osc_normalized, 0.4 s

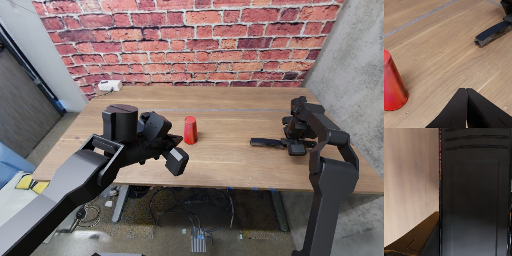R 497 -428 35, 16 -27 -95, -97 11 -20, 31. L 315 62 272, 63 -63 -46, -71 -70 -1, 0. Camera 17 12 637, 69 3 -73, 3 -100 -1

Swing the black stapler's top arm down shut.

[0.003, -0.001, 0.051, 0.000, 0.000, 0.000, 1.00, 0.006, -0.025, 0.001, 0.013, 0.017, -0.022, 1.00]
